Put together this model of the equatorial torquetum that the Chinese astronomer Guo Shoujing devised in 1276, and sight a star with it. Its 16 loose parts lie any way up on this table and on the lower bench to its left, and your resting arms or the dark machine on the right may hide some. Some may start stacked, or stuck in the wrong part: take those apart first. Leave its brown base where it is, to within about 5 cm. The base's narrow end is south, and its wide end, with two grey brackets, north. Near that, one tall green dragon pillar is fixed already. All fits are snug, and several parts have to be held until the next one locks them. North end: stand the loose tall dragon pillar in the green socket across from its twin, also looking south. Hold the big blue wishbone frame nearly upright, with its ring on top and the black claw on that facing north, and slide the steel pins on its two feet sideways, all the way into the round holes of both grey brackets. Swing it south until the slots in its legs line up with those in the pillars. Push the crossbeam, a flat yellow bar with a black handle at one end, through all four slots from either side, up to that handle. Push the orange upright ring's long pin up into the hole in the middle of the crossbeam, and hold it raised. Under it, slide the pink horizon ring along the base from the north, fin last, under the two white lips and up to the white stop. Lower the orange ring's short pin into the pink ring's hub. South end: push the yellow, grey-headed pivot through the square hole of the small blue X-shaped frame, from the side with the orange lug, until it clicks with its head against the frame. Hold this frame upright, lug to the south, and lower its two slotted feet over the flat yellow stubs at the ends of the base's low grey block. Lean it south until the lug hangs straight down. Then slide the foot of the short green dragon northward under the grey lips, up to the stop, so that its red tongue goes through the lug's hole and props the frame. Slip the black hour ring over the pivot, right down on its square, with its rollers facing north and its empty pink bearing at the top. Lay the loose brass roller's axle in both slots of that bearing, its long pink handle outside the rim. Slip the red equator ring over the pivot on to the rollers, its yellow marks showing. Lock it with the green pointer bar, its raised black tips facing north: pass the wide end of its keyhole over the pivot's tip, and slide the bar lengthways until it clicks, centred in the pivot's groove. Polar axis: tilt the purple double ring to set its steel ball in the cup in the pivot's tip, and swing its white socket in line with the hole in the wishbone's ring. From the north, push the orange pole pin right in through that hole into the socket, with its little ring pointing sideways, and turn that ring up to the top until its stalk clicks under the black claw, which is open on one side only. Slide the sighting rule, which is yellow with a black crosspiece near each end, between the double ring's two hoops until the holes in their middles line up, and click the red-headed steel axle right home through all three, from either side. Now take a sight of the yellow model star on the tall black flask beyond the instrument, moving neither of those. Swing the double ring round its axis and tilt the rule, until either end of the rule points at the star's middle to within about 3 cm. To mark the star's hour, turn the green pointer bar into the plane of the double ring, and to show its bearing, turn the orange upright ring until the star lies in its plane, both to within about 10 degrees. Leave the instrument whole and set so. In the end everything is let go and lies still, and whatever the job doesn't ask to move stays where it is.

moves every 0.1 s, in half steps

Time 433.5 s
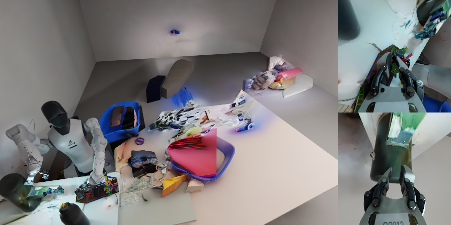C538 R217829429448583481535501407021e196743490 L313862428430568476434452557009e339800515

L496504500
hold
hold
L496504500
L494506499
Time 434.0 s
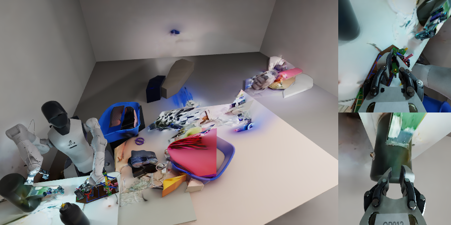C538 R217829429448583481535501407021e196743490 L312863428430568476434452557009e339801515

L492508498
L492510498
L492508498
L492508498
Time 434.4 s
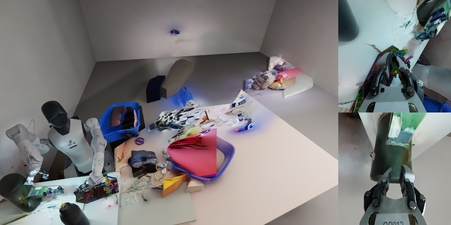C538 R217829429448583481535501407021e196743490 L311864428430568476434452557009e338801514

L494506499
L497504501e505510503
Le505508503
L496498500
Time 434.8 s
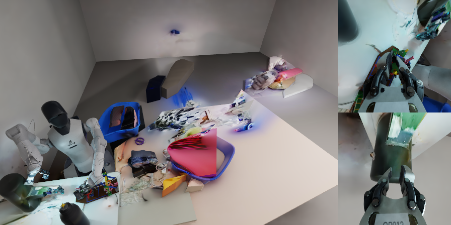C538 R217829429448583481535501407021e196743490 L311864428431568476433452557009e338802514

hold
hold
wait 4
L501502503
L500504504
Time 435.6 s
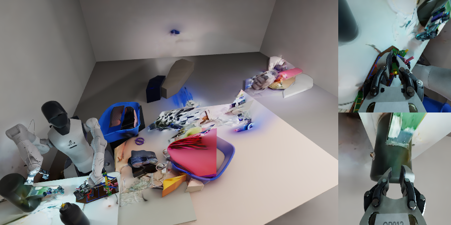C538 R217829429448583481535501407021e196743490 L311865428430568476434452557009e339802515

L501504505
L501504505
L502502504
L502502504
